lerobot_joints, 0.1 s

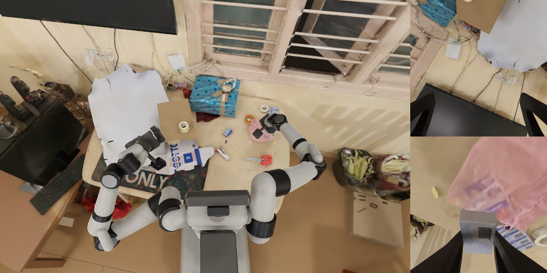R joints -46 52 -52 -83 -44 -11 -66, 517 -329 87, 17 -22 -96, 80 59 1, 31. L joints 41 73 126 -140 30 -35 -92, 280 254 468, 77 2 -63, -35 85 -40, 89. Camera -153 21 1267, 47 2 -88, -1 -100 -2
{"right_j1.pos": -46.1, "right_j2.pos": 52.3, "right_j3.pos": -51.7, "right_j4.pos": -83.1, "right_j5.pos": -43.9, "right_j6.pos": -11.3, "right_j7.pos": -65.8, "right_grip.pos": 35, "left_j1.pos": 41.3, "left_j2.pos": 73.0, "left_j3.pos": 125.7, "left_j4.pos": -139.9, "left_j5.pos": 29.9, "left_j6.pos": -34.9, "left_j7.pos": -91.9, "left_grip.pos": 99}

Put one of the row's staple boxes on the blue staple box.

{"right_j1.pos": -46.8, "right_j2.pos": 49.7, "right_j3.pos": -53.3, "right_j4.pos": -85.9, "right_j5.pos": -44.2, "right_j6.pos": -7.6, "right_j7.pos": -68.5, "right_grip.pos": 23, "left_j1.pos": 41.3, "left_j2.pos": 73.0, "left_j3.pos": 125.7, "left_j4.pos": -139.9, "left_j5.pos": 29.9, "left_j6.pos": -34.9, "left_j7.pos": -91.9, "left_grip.pos": 99}
